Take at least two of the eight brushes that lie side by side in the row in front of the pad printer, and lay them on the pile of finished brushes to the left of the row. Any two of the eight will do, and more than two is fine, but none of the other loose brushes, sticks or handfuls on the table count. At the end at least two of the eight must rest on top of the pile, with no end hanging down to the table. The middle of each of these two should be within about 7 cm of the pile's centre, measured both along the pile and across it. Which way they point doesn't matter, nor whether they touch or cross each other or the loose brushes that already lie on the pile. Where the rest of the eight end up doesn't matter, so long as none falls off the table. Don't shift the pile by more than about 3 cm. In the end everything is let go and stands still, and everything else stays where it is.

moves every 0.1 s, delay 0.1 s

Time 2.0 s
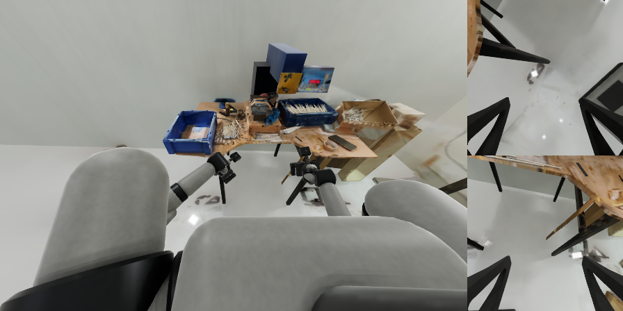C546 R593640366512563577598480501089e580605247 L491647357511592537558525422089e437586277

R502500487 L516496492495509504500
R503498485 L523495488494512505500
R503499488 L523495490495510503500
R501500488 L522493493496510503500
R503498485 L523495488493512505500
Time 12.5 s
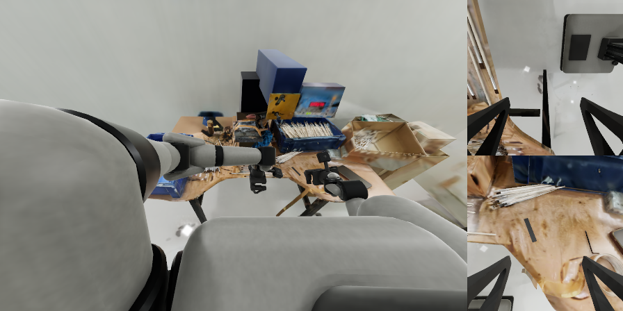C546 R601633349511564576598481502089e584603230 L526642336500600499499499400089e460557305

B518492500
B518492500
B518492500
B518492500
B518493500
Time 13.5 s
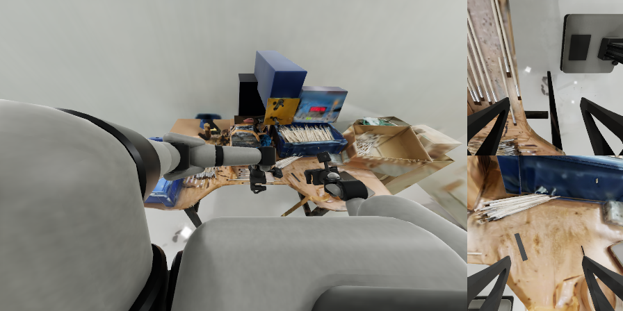C546 R601633349511564576598481502089e584603230 L526642336500600499499499400089e460557305

B518492500
B518493500
B518493500
B518493500
B518492500
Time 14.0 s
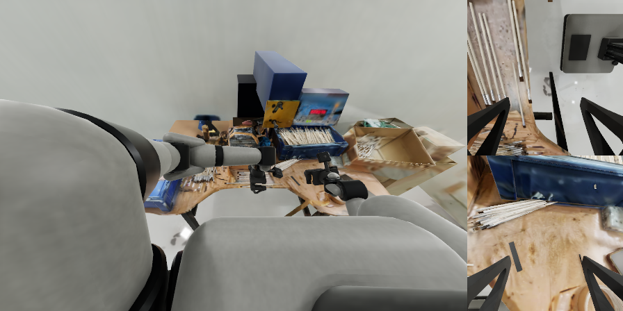C546 R601633349511564576598481502089e584603230 L526642336500600499499499400089e460557305

B518492500
B518492500
B518492500
B513494500
B508496500
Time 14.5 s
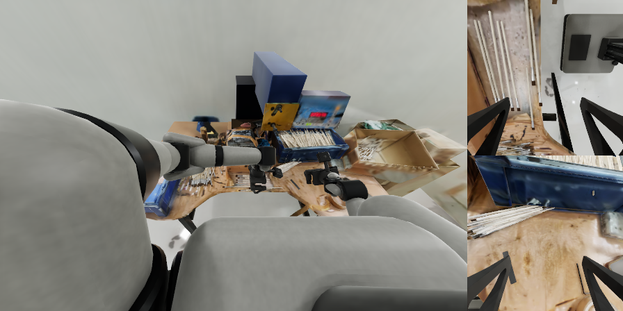C546 R601633349511564576598481502089e584603230 L526642336500600499499499400089e460557304

hold
hold
hold
hold
L510511503499499500460
L517520506499498500460
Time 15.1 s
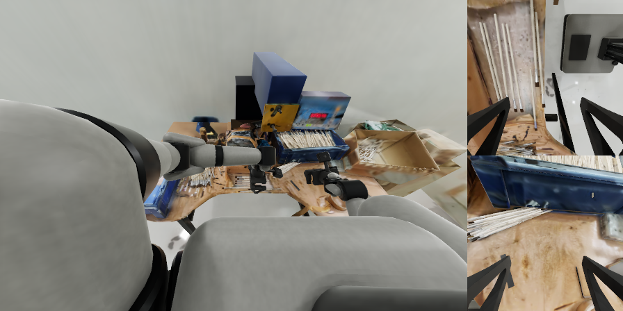C546 R601633349511564576598481502089e584603230 L526643337499600499500499400076e462558305

L521522503498498499460
L517513500498499499467
L511511502499499499483
L508512502500500499495
L506513500
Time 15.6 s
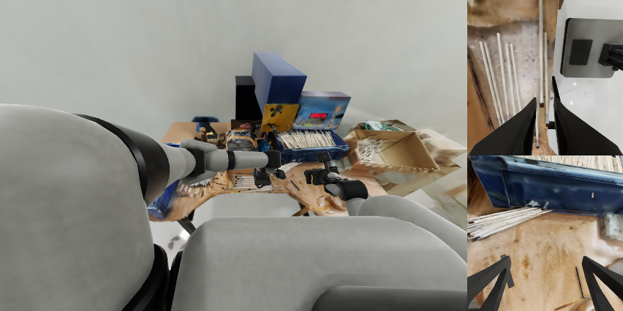C546 R601633349511564576598481502089e584603230 L532651338500600498502498400021e470562304

L505510499
L505508500
L504508501
L504508500499499500500
L504508500
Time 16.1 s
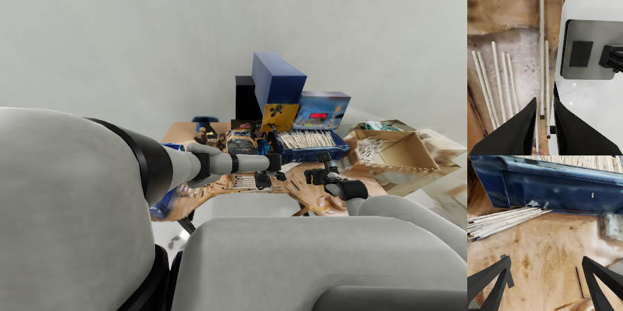C546 R601633349511564576598481502089e584603230 L534656339500600497503497400021e473565304

L504506500
L503503500
L502501500
hold
hold
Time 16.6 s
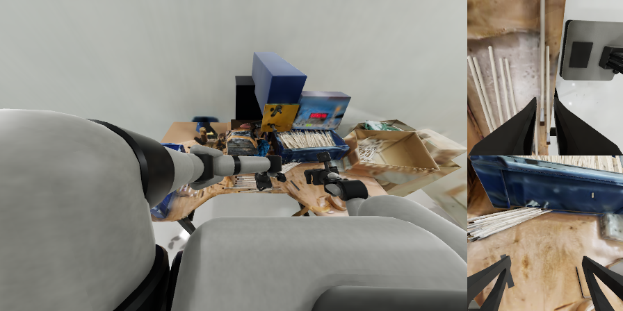C546 R601633349511564576598481502089e584603230 L535657339500600497503497400021e475566303

hold
L500504500
L500507499
L500508499
L501506500
L501505500
L501505500
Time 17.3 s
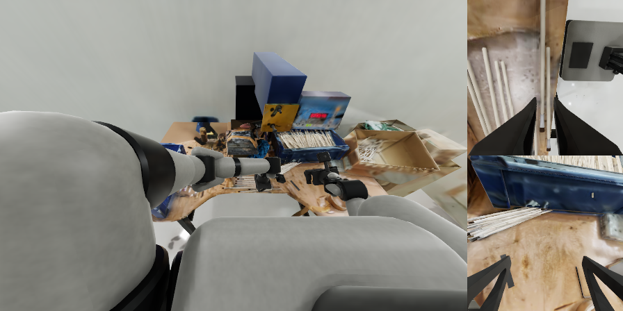C546 R601633349511564576598481502089e584603230 L535660339500600497503497400021e476567303

L500503500500500500478
L500503500500500500478
L500503497499500500490
L499503497499500500492
L499503497499500500492
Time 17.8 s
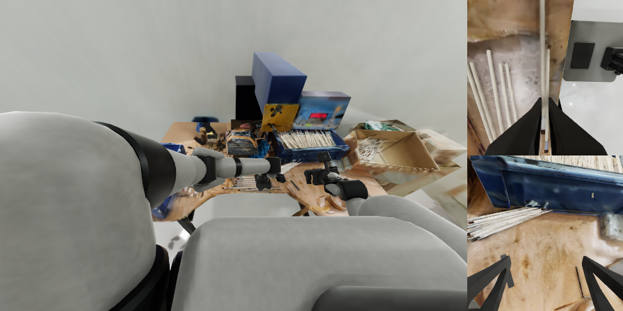C546 R601633349511564576598481502089e584603230 L535660340500600498503498400008e476567303

L499503497499500500492
L499494497
L499486498
L500472499
L496463503
L495475503
L495491503
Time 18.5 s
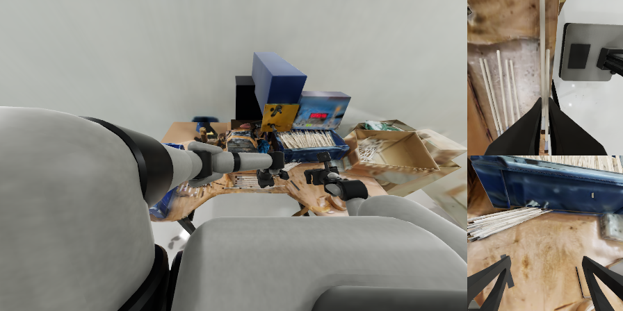C546 R601633349511564576598481502089e584603230 L537649339502600498502498400008e473563304

L495499500
L495499500
L495499500
L495499500
L497499500
hold
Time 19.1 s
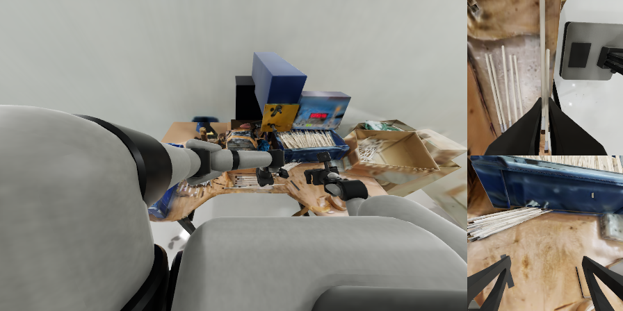C546 R601633349511564576598481502089e584603230 L536649339500600497503497400008e470562304

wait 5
L486500500500497500492
L471500500501495500492
L459501503501493501492
L469502504501494501492
L472501503501494500492
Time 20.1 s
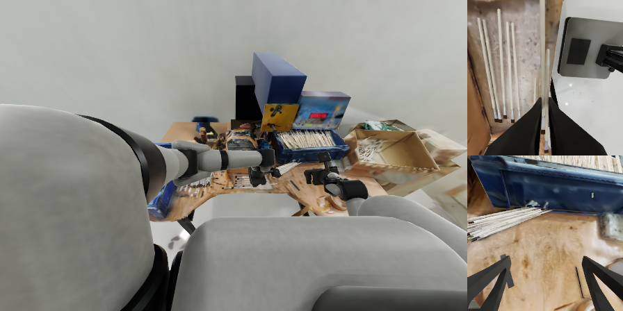C546 R601633349511564576598481502089e584603230 L522649339500600497511497401008e461562303

L471499502501494499492
L462501501501493500492
L469503501501494501492
L472503500501495501492
L471501501501494500492e478494493
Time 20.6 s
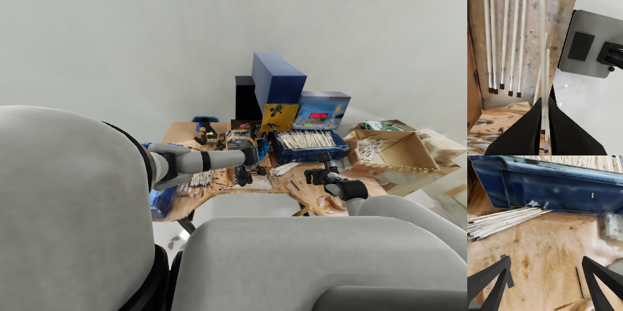C546 R601633349511564576598481502089e584603230 L508649338500600497520497402008e449561300

L463500502501493500492e474492491
L470501504501495500492
L473498506502495500492
L473499503502495499492
L464500503502494499492
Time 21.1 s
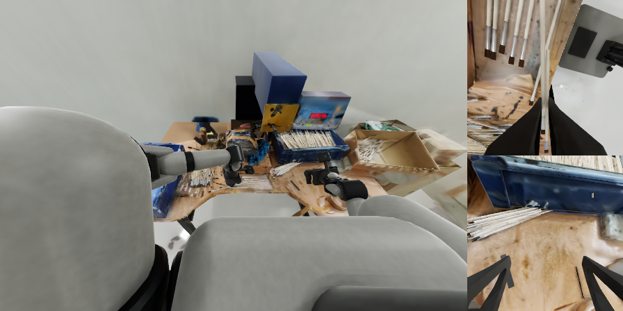C546 R601633349511564576598481502089e584603230 L492648340500600498530498405008e439559296

L471503501501495500492
L473502500501495500492
L473500501501494499492
L464500502501493500492
L471502502501495501492
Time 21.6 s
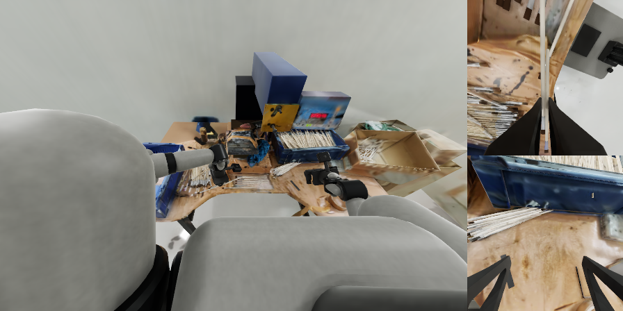C546 R601633349511564576598481502089e584603230 L477648340500600498539498408008e431557291

L474502502501495500492
L472501504502494499492
L462501506502493500492
L472502503501495501492e491491493
L477503509500492500492
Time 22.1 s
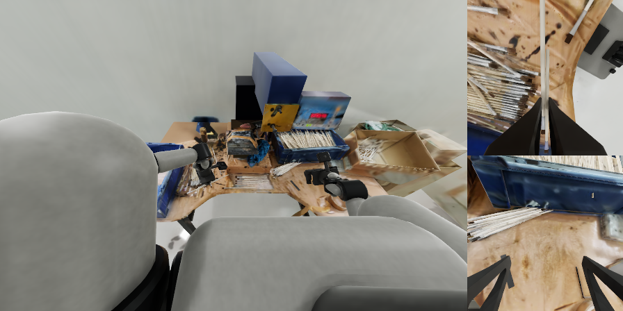C546 R601633349511564576598481502089e584603230 L462649341500600498549498413008e425554287

L474502519501489500492
L475500521502489500492
L483503522501486500492
L487506527500482499492
L492506534500481500492
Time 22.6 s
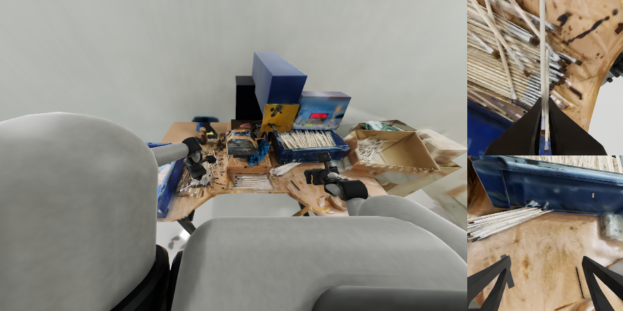C546 R601633349511564576598481502089e584603230 L450648354500600500571500429008e428555289

L500505535500483499492
L506505525500489499492
L504505525501489500492
L500507530500486500492
L500511526500491500492
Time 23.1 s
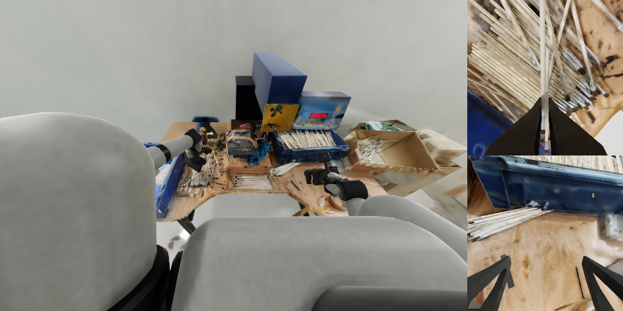C546 R601633349511564576598481502089e584603230 L447651368499600499586500450008e439560297

L506515515
L508510507501501498514
L505504503501500499514
L501501502501500500512
L501501501
